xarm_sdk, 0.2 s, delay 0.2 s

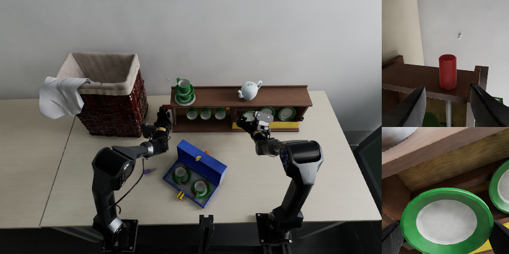R 455 -268 119, 91 3 -41, -14 -92 -37, 83. L 471 121 167, 95 -6 -31, 31 -1 95, 43. Camera -158 4 998, 55 0 -83, -3 -100 -3
right.set_servo_cartesian([455.0, -267.5, 119.0, -137.7, -56.5, -45.9])
right.set_gripper_position(707)
left.set_servo_cartesian([471.3, 120.7, 166.8, 107.8, 0.5, 86.7])
left.set_gripper_position(369)

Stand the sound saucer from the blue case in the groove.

right.set_servo_cartesian([485.0, -269.6, 117.2, -136.9, -57.0, -46.8])
right.set_gripper_position(617)
left.set_servo_cartesian([471.3, 120.6, 166.9, 107.8, 0.5, 86.7])
left.set_gripper_position(375)
